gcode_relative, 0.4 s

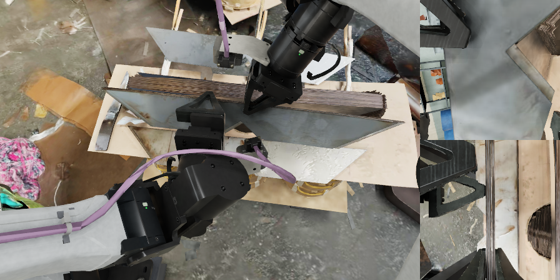R 287 -4 133, -34 44 -83, 93 0 -38, 6. L 261 61 118, 93 0 -36, -36 -3 -93, 90. Camera 50 -5 559, 37 13 -92, 15 -99 -8

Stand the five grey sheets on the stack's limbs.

T1 G91 G1 X5.9 Y-2.0 Z0.7 A-0.5 B-4.0 C0.4 S0.0
T2 G91 G1 X-22.5 Y2.0 Z-4.5 A-5.3 B-2.7 C0.5 S49.6
